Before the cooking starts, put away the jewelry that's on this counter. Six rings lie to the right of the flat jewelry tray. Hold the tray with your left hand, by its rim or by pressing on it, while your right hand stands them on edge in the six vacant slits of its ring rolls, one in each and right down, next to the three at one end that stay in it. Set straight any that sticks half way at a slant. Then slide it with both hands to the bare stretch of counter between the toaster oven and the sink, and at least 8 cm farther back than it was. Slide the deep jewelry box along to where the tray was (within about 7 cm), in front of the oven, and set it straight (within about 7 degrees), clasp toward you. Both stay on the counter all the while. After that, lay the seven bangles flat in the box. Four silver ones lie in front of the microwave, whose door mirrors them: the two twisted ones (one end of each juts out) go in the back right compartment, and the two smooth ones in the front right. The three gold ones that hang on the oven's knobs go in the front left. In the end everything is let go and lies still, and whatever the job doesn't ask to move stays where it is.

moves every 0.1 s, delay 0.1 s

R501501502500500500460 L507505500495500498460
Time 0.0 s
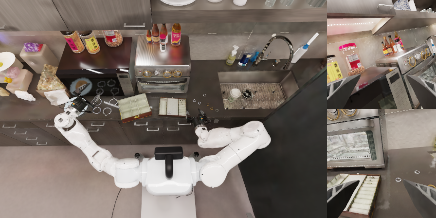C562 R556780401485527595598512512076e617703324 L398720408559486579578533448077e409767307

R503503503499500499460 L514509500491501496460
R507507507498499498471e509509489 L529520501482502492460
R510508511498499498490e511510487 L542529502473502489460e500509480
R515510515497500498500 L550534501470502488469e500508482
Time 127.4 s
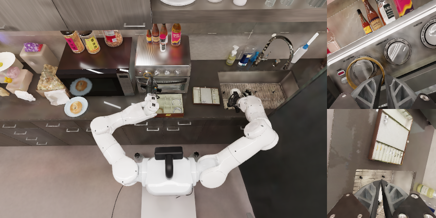C562 R624779416487581558483441579000e610681317 L482743444499505600589545498003e416724341

L504509463482505493497
L508511466475506490497
L510516468470506488497e486500487
L510516474471501486497e496504496
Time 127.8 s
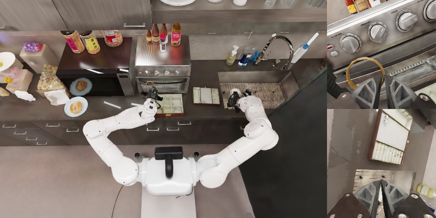C562 R624779416487581558483441579000e610681317 L487752428510537592592531478003e410722336

L509522479471495485497
L510526485472489487497
L510527489473485489497
L511530492473481489497
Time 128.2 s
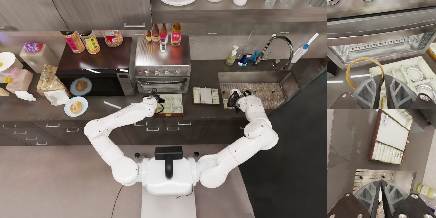C562 R624779416487581558483441579000e610681317 L492763418514570570598500480003e413723338

L510532495474477490497
L510534495474476491497
L511534495473476491497
L509535496473475491497e530505514
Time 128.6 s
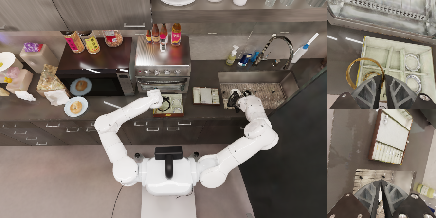C562 R624779416487581558483441579000e610681317 L497778414509591541597483516003e425726346

L508537497474475491497e527509511
L502539500479479491497
L500541501483482491497
L497532502490489495497
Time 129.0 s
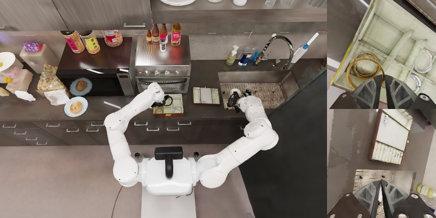C562 R624779416487581558483441579000e610681317 L501791412513598514586482548003e434730350

L498522502497495498497
L498512501e502515497
L496509501e502514497
L499503500499500499514
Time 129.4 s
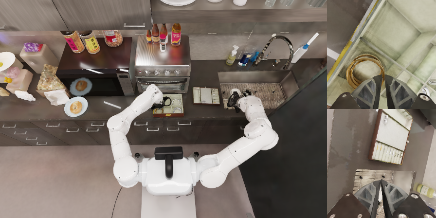C562 R624779416487581558483441579000e610681317 L500802412517598507580482558003e436737349

L496499500500500500511
L495498501500499500507
L495499502
L496499502
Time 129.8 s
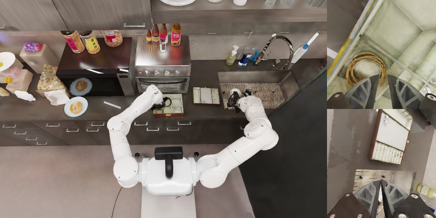C562 R624779416487581558483441579000e610681317 L500803411518598507580482557014e436738349

L496499502
L496499502
L496499502
L497500502
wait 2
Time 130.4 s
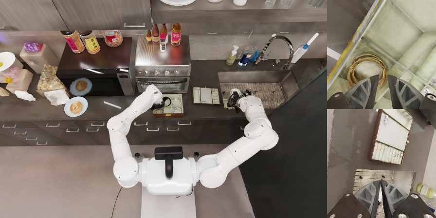C562 R624779416487581558483441579000e610681317 L500803412517598507579482558014e436738349

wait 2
L500491498502502501500
L500482497504504501500
L499469495507507501500
L497462493509508501500
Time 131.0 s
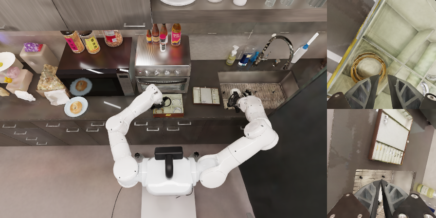C562 R624779416487581558483441579000e610681317 L499798411517598509582481554014e433737348

L491463490512510501500
L484467487513512502500
L479471484513513502500
L480472485513513502500
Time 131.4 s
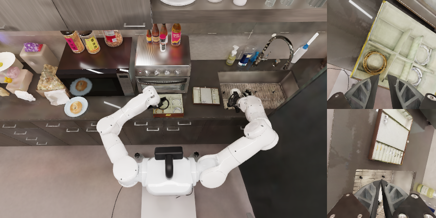C562 R624779416487581558483441579000e610681317 L496786407516596521588476540014e424732345

L482478487511511502500
L486481489510509501500e475484482
L491487492507506500500e482484487
L493493495504504501500
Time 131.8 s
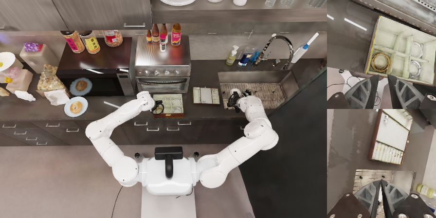C562 R624779416487581558483441579000e610681317 L488775401519592535594473520014e412728337

L498498497
hold
hold
hold
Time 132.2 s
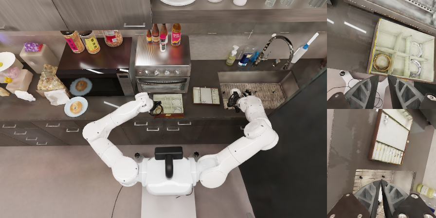C562 R624779416487581558483441579000e610681317 L487774400519591536595473518014e409726335

R500500500500500500540 L500500499500500500540
R500500500500500500540 L500500499500500500540
R500500500500500500540 L500500500500500500532
R500500500500500500529 L500501500500500500512
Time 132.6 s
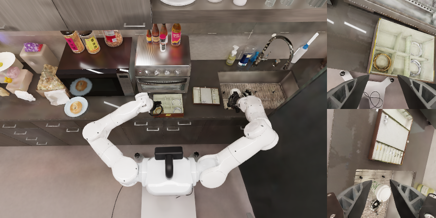C562 R624779416487581558483441579037e610681317 L487774400519591536595473517051e409726335

R500500500500500500516
R500500500500500500506
hold
hold
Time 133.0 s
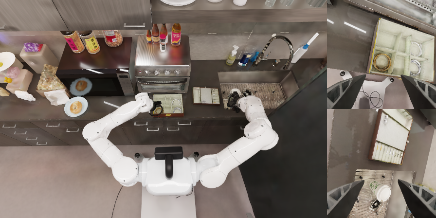C562 R624779416487581558483441579059e610681317 L487774400519591536595473517059e409726335

hold
hold
hold
hold
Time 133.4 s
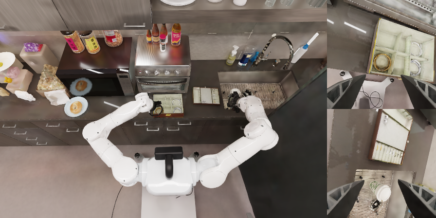C562 R624779416487581558483441579059e610681317 L487774400519591536595473517059e409726335

hold
hold
hold
hold
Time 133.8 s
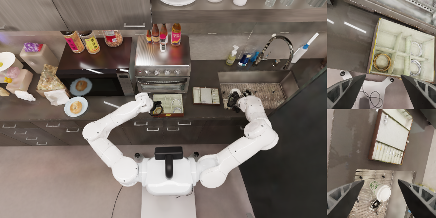C562 R624779416487581558483441579059e610681317 L487774400519591536595473517059e409726335

hold
hold
hold
hold
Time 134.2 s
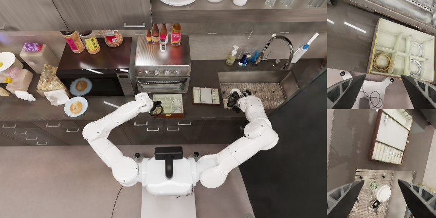C562 R624779416487581558483441579059e610681317 L487774400519591536595473517059e409726335

done
